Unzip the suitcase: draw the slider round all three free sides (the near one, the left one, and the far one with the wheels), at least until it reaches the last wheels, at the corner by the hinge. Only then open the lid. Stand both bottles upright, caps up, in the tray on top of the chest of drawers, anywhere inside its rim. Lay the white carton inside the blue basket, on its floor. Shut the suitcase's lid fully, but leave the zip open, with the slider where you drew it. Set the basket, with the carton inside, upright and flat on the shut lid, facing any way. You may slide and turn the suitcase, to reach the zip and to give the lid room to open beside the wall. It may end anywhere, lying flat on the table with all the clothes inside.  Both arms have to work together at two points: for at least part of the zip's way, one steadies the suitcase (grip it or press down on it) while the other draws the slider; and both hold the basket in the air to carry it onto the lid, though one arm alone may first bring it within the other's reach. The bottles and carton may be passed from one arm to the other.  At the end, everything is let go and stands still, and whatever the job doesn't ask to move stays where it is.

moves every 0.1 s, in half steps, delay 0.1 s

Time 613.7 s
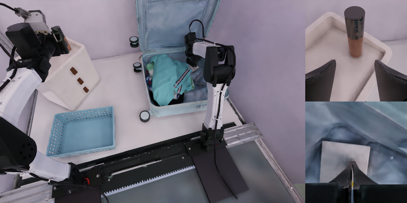C557 R575669430550574545566501425003 L397598392482516597598502518056

R469458508501508502536
R468466510501510502540
R476480506499512502540
R479498501496512501534
R485514496492512498509
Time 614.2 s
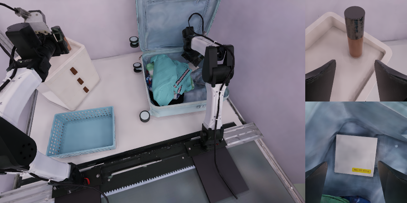C557 R570662432549575545563505423079 L397598392482516597598502518056

R491516495492508498500
R494510498495506496500
R498504501497504495500
R498500506
R498500508
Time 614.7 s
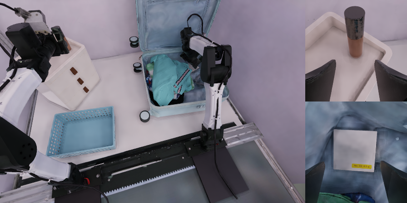C557 R569663431549577541560504420084 L397598392482516597598502518056

R498502506
R498502508
R498502506
R498502506
R498502508
R498502506
R498502506
R498502508
R498502508
R498502508
R498502508
R498502508
R496502505
hold
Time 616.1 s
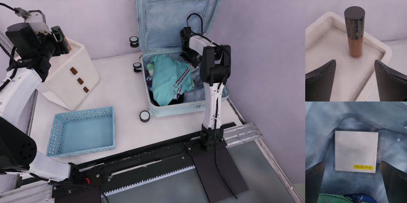C557 R569663431550576541560503420084 L397598392482516597598502518056

hold
hold
hold
hold
hold
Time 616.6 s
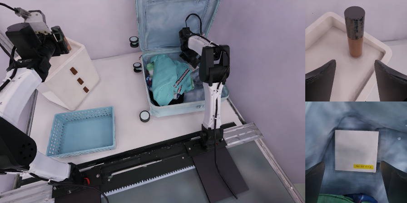C557 R568664431552576540560502420084 L397598392482516597598502518056

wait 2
R503508497498500499500
R506516493497500497500
R506526493
R506536493
R506544493
R504548493
R504544495
R502538499
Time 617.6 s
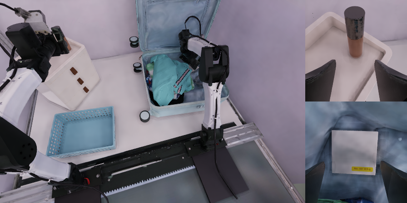C557 R569667431552576539560500420084 L397598392482516597598502518056

R504534499
R504536499
R504534495
R504530495
R504524495
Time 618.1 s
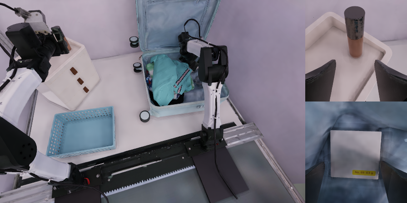C557 R569670431552575539560501420084 L397598392482516597598502518056

R504518495
R504518495
R504518493
R504518493
R504518493
R504518493
R504520493
R504518493
R504516493
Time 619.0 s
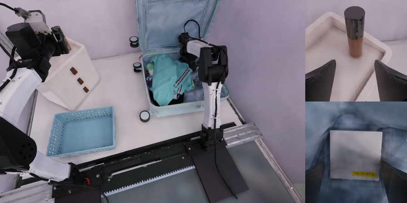C557 R569671431552575539560501420084 L397598392482516597598502518056

R503510497
R503510497
R503510497
R504512495
R503510497
R504510495
R504510495
R504510495
R504510495
R504510495
R504510495
R502510494
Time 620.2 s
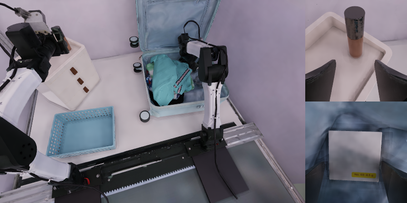C557 R569672431553575540559501420084 L397598392482516597598502518056

R502510494
R500510494
R500510494
R500510494495498503460
R500510494495498503460
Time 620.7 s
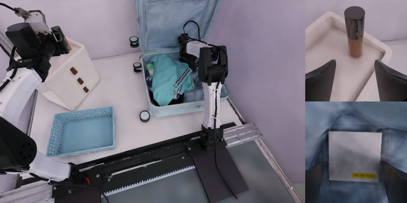C557 R569672431554574540559500419080 L397598392482516597598502518056

R500510494496498505460
R500510494496498505460
R499510496496498505460
R500510494496498505460
R500510494496498505490
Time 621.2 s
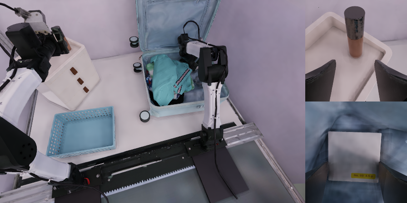C557 R569672431554574540559500420073 L397598392482516597598502518056

R500510494496498505490
R500510494496498505490
R500510494496498505490
R500510494496498505490
R500510494496498505490
R500510494496498505490
R500510494496498505490
R494484492499498504490
R490458491501498502490
R485430486
R481402478504498501490
R476368465
R474336458506500500490
R479304457512500501490
R483286454516500502490
R482290445516486502490
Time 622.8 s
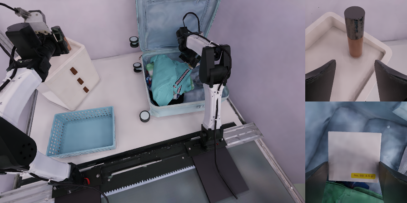C557 R565657426553575540561498421073 L397598392482516597598502518056

R482300437515474500490
R444344425505456497490
R401382415495440495490
R366430406484432491490
R352466398475428491490
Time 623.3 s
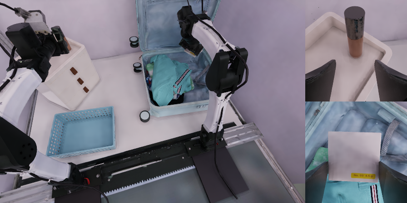C557 R557627416546570555574503433073 L397598392482516597598502518056

R359486393474430491490
R371486388475432491490
R376480385479432494490
R376474385482432497490
R373478387484430500490
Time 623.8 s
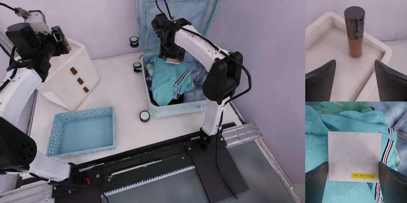C557 R528627399528575560595489470073 L397598392482516597598502518056

R373486387484430500490
R372492391485430502490
R369496394486430505490
R368498398488430507490
R365500403489432511490
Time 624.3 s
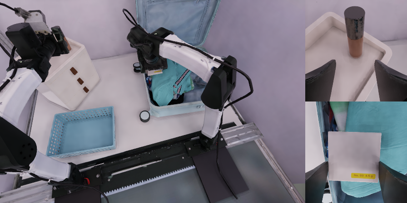C557 R503629379505580560598484512073 L397598392482516597598502518056

R360504406490432514490
R355512407489432516490
R354524404488432513490
R355532400486432513490
R357536395486430513490
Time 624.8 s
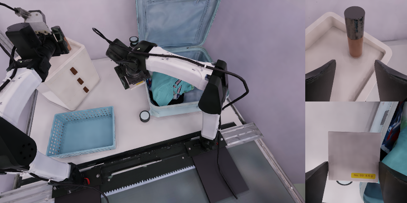C557 R480632361481583553586488549073 L397598392482516597598502518056

R357532393488430515490
R356528390491430518490
R356526390490430520490
R351524393492428523490
R348522395493428525490
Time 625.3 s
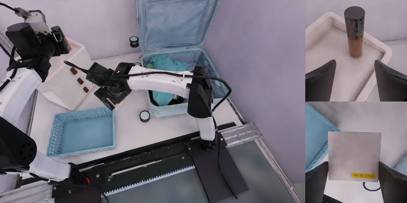C557 R458644341463586536561493579073 L397598392482516597598502518056

R343518399498426531490
R339514398499426535490
R342524401500428537490
R345534406502430538490
R375548427501444535490
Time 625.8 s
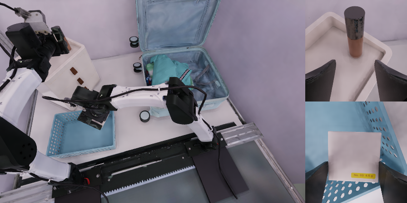C557 R437658324448583518527497596073 L397598392482516597598502518056

R399552444501456534490
R426518466498470531490
R448494478498478524490
R460474481496484522490
R465468482495486517490
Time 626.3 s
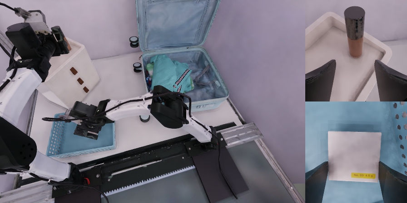C557 R427670318439579510510496599073 L397598392482516597598502518056

R472472482496488515490
R476474481494488513490
R476474481494488513490
R478474482495488511490
R478476482495488511490
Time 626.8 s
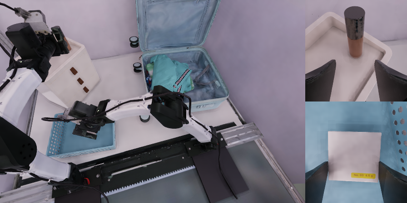C557 R425670318437577509509496599073 L397598392482516597598502518056

R478476482495490511490
R478476482493490511490
R478476482493490511490
R478476482493490511490
R478476482493490511490
R478476482493490511490
R479476484495490511490
R480476488497492512490
R483478493499494510490
R486480496500496508490
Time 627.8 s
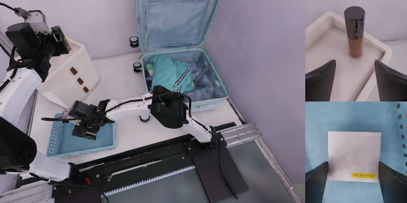C557 R424669316435576505506499600073 L397598392482516597598502518056

R490482497500498506490
R492484498
R492484498
R492484498
R492484498
R492484498
R492498498
R494512500
R494526500
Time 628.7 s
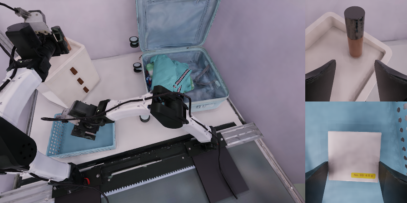C557 R423668316434575505505499600073 L397598392482516597598502518056

R500544500
R506560500
R508570500
R508558500
R508542500
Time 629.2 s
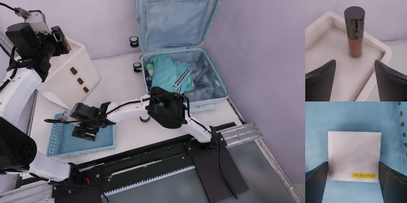C557 R422673316432573505505499600073 L397598392482516597598502518056

R508524500499500498514
R506516500498500499513
R508518500499500498513
R512520501
R515522500
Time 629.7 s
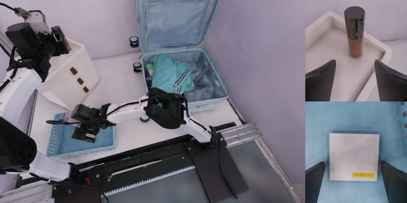C557 R421674316431572504505499600085 L397598392482516597598502518056

R515522500500500494500
R516522500500500494500
R516506500500500494500
R516490500500500494500
R516474500500500494500
R516458500500500494500
R525410509497502495500
R528362518499506498500
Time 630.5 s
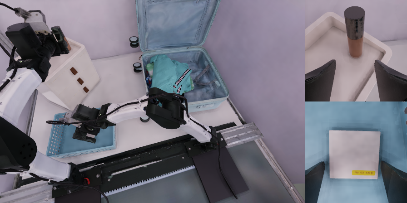C557 R422675316433574504505499600085 L397598392482516597598502518056

R555336540496510499500
R581326561496516499500
R612352582495524496500
R633388598494528492500
R647428598492530490500
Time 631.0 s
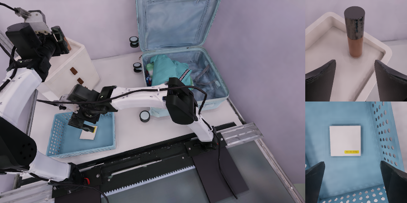C557 R429648323430571508510500599085 L397598392482516597598502518056

R654454590490528485500
R649460586491528487500
R640450586491528494500
R638442587494528498500
R635438589496528501500
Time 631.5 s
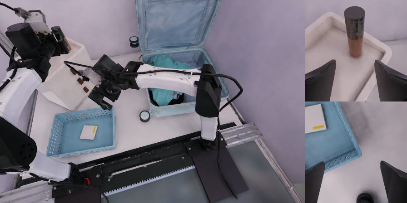C557 R452635343433572519528501596085 L397598392482516597598502518056

R634438588498528501496
R630444585498528501500
R631450581499528502493
R632454579499528502500
R634454578501528504493
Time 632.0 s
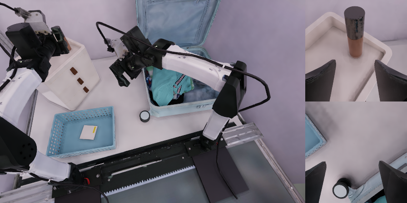C557 R473620363433567534547502588079 L397598392482516597598502518056

R632454577502528507500
R631452575506528508493
R630454571506528510500
R629454568508530510494
R628454570509530511500
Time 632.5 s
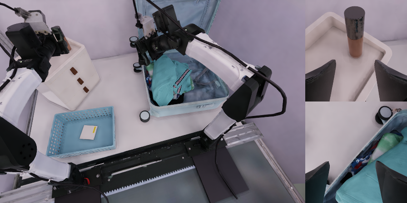C557 R496608382438559552565502576070 L397598392482516597598502518056

R626450570513530512494 L529476491508516492505
R624444571515530512500 L559450483514530485505
R623434573519528513493 L592442488523550477509
R621424574523528515500 L616436492530562473506
R620412576529528514493 L632436494535572472509
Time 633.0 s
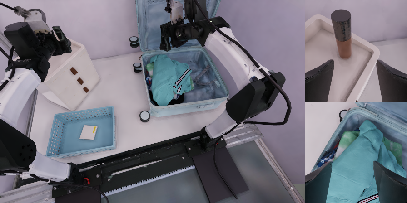C557 R521601397448552568580503559061 L403595392494513599600495507064

R620408578532528513500 L640448495535578472506
R620414578532526513494 L649450493532582473509
R621418581530526512500 L654448490532584475506
R622428585530526512494 L656456491529586479509
R620432586530524512500 L655464488526586482506
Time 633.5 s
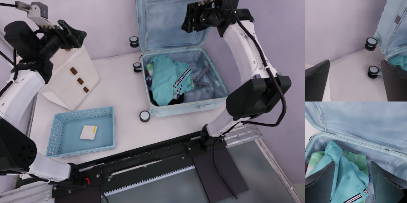C557 R546587412461534585591500542053 L426584392536491593591483463076

R621434583532524513493 L648462480525586486508
R624426579533524515495 L645450471530584488500
R628422578538522514500 L642442460534584490500
R628420576539520515500 L641444453535582493500
R617426590538518512500 L641452447536580497500
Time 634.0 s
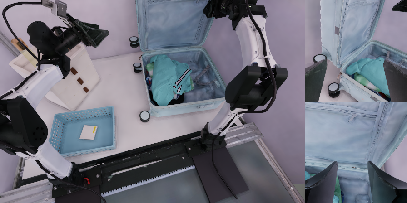C557 R570577428475516595597499526045 L453580392574475563560483422084

R603434601534516511500 L640460443536578497500
R564450576525510509500 L596474452525556499500
R533470540514504508500 L551486464515534500500
R512484508506502508500 L513498476502514501500
R508476494507502506500 L492494492
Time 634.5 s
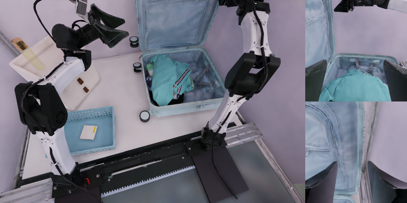C557 R585571442482502598598499518045 L476574385590465524526499403084

R510478494505502504500 L490498499
R510482494505502504500 L489498503
R510482494 L488500505
R510482494 L488500505
R510484494 L490500506
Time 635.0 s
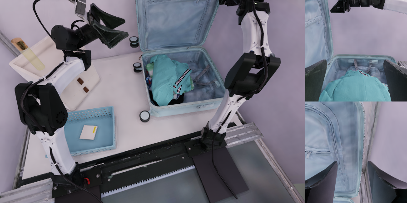C557 R585570443482500598598499518045 L476574384591464522524501403084

R510486494 L488500507
R510486494 L490500508
R508486494 L490500508
R508488494 L490500508
R508488494 L488500507
R506488493 L490500508
R506488493 L490500508
R506488493 L490500508
R508488494 L490500508
R506488493 L490500508
R506488493 L490500506
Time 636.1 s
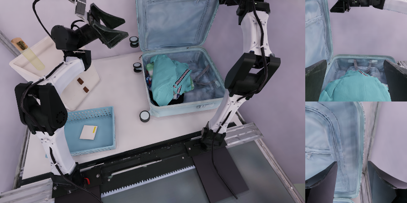C557 R585569443482499598598499518045 L476573384591465522524500403084

R505488495 L492500506
R508488494 L497500503
R508488494
R508488494
R506488493
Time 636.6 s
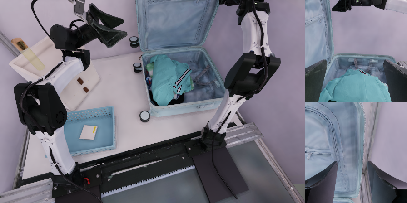C557 R585569443482499598598499518045 L475574384591465524525499403084

R508500508507502504500
R509514521513504506500
R509526536517506507500
R511544544514506508500
R509534550512506508500
R507524560511508505500
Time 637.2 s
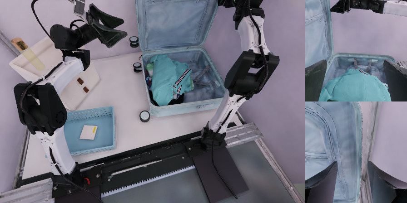C557 R585571446482492598598500518045 L475574385591465524525498403084

R502526569505506505500
R495520571501506504500
R493506550501504504500
R495500526499506504500
R497504510497506503460
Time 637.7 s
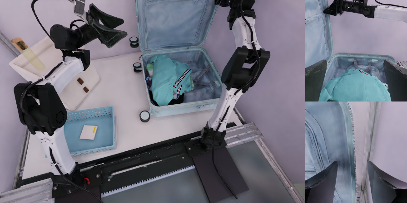C557 R586574456483487598598500518045 L475574385591465524525498403084

R498506508497506503460
R498514508495504505467
R508516508495508503491
R508516508496508501491
R508514508496508501491
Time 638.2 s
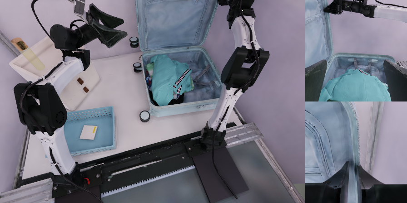C557 R584572457482486597598501518009 L475574385591465524525498403084

R512516478501508502491
R516516448506508502491
R518518443508508502491
R519520424506506502491
R518524420504504501491
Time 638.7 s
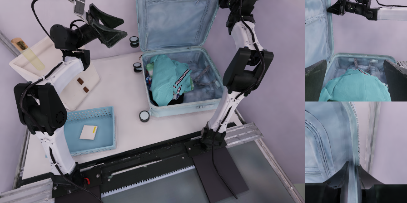C557 R586572451484479597599501517009 L475574385591465524525498403084

R514524427
R509530422502500501491
R508534417504498501491
R505534427
R504540422502498501491
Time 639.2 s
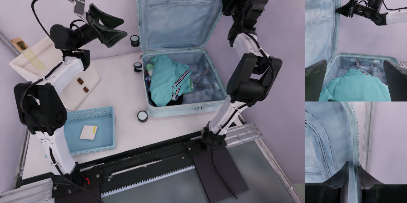C557 R588573438486470594599501515009 L475574385591465524525498403084

R503546422504496501491
R502546430
R502554426501496502492
R502560426501496502492
R501558436
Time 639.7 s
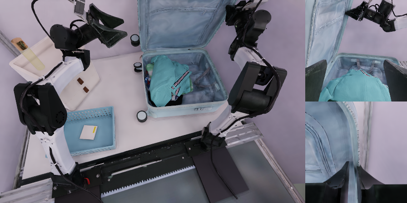C557 R589576424486462591599500515009 L475574385591465524525498403084

R502564438499496504492
R504566447499496504492
R505570445501496504492
R502564461495496505492
R502562471493496504492
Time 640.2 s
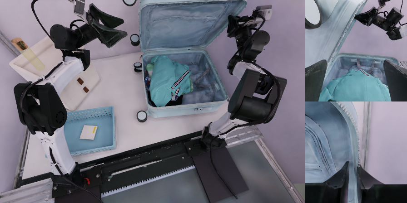C557 R591580412486454588599498515009 L475574385591465524525498403084

R502562478492496506492
R502564476492496506492
R502564478490498506492
R503564482488498505492
R502562486486498507492
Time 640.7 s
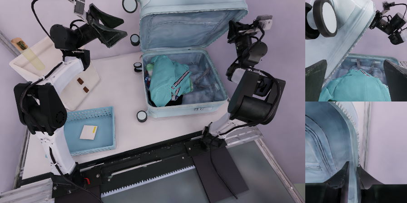C557 R591583407486449585599497515009 L475574385591465524525498403084

R503562488486498507492
R503562488486498507492
R503562490486496507492
R502558494484496506492
R502556501484498506492
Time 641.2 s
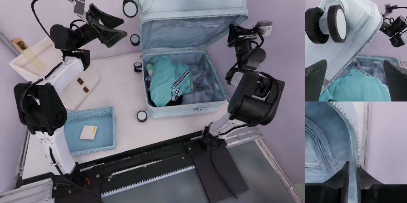C557 R591585404486447583599497515008 L475574385591465524525498403084

R501554504484498506492
R501552504484498506492
R503552505481498507492
R503552505481498507492
R503552505481498507492
R500552506481498507492
R500552506481498507492
R500552506481498507492
R503552505481498507492
R503552505481498507492
R502550507483498508492
